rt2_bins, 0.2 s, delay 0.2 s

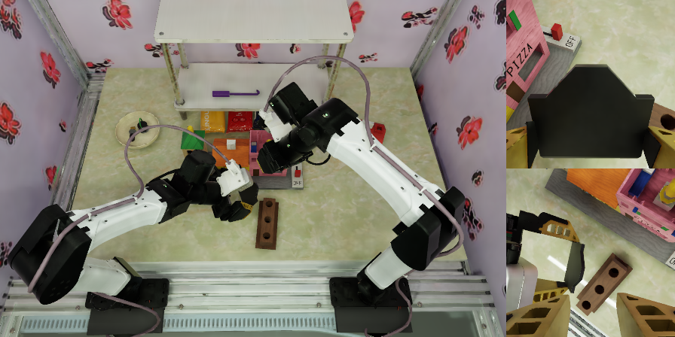R 252 -53 237, 15 39 -91, 54 -80 -26, 30. L 223 14 121, 23 -75 -62, -95 -32 4, 70. Camera -166 -4 952, 49 -1 -87, -1 -100 0

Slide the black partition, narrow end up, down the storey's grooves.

0 123 129 126 132 129 117 172 130 125 132 118 125 127 177
